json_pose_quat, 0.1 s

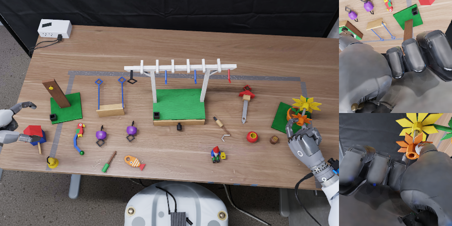R 479 -416 166, 96 -26 -11, -28 -81 -51, 20, tips -44 -151 233, -42 -179 234, -20 -146 137, 1 -146 132, 19 -154 122. L 370 471 279, 16 -51 -85, 93 37 -5, 96, tips -48 118 233, -51 231 232, -8 146 136, 12 148 131, 31 153 121. Camera 26 25 1133, 43 2 -90, 5 -100 0
{"right": {"position": [0.479, -0.416, 0.166], "rotation": [0.092, -0.686, 0.295, -0.659], "gripper": 0.020, "thumb": [-0.044, -0.151, 0.233], "index": [-0.042, -0.179, 0.234], "middle": [-0.020, -0.146, 0.137], "ring": [0.001, -0.146, 0.132], "little": [0.019, -0.154, 0.122]}, "left": {"position": [0.370, 0.471, 0.279], "rotation": [0.214, 0.535, 0.799, -0.173], "gripper": 0.096, "thumb": [-0.048, 0.118, 0.233], "index": [-0.051, 0.231, 0.232], "middle": [-0.008, 0.146, 0.136], "ring": [0.012, 0.148, 0.131], "little": [0.031, 0.153, 0.121]}}

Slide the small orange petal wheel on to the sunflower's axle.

{"right": {"position": [0.481, -0.418, 0.164], "rotation": [0.088, -0.687, 0.298, -0.657], "gripper": 0.000}}
